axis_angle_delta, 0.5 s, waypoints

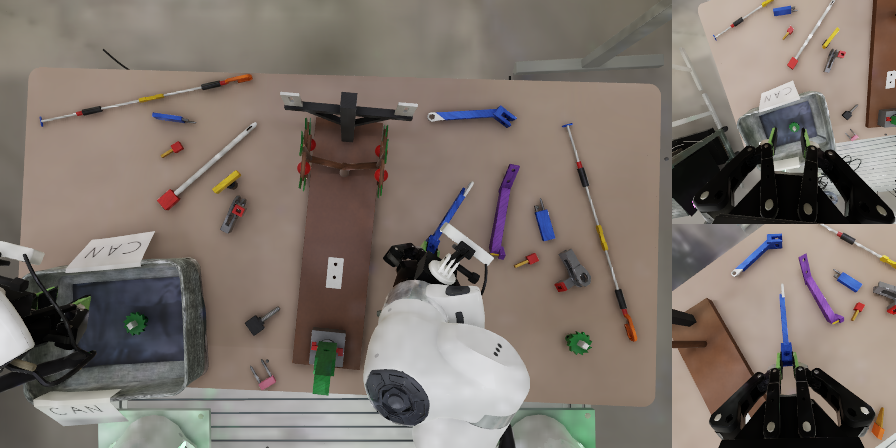R 421 -148 76, 40 -26 -88, -56 -83 0, 20. L 368 372 240, 17 -5 -98, -27 -96 0, 42. Camera 455 -8 852, 2 2 -100, -1 -100 -2

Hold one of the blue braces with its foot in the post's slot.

right position: -0.5 2.9 2.4; rotation: 0.65 -0.01 -0.76 8.2; gripper: 0.0
left position: 0.0 0.0 0.0; rotation: 0.81 0.22 -0.54 0.1; gripper: 4.2
